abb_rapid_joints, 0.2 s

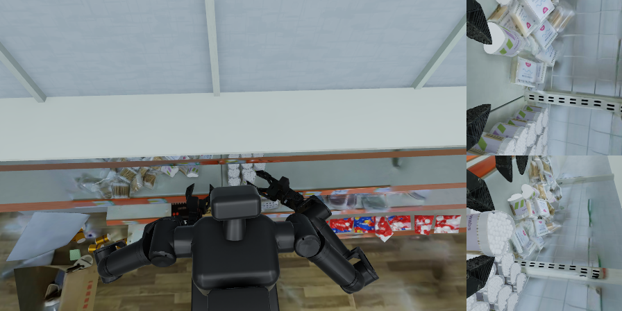R joints 39 -43 -9 -148 -33 19 19, 344 -96 149, 63 74 -24, 76 -65 0, 53. L joints 15 60 -47 -141 32 -3 58, 354 139 79, 96 -12 -26, -11 -99 5, 77. Camera -191 16 1289, 50 -3 -87, -5 -100 0
T_ROB_R: MoveAbsJ [38.9,-42.9,-8.5,-147.6,-32.9,19.3,18.6], vmax, fine, tool0;
T_ROB_R: g_MoveTo 53.3;
T_ROB_L: MoveAbsJ [15.4,59.8,-46.5,-141.1,32.3,-2.6,58.0], vmax, fine, tool0;
T_ROB_L: g_MoveTo 77.5;

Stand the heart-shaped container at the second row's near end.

T_ROB_R: MoveAbsJ [39.0,-40.7,-4.1,-138.4,-26.7,12.0,22.2], vmax, fine, tool0;
T_ROB_R: g_MoveTo 41.7;
T_ROB_L: MoveAbsJ [10.3,61.1,-34.7,-148.7,58.3,14.1,63.3], vmax, fine, tool0;
T_ROB_L: g_MoveTo 77.6;
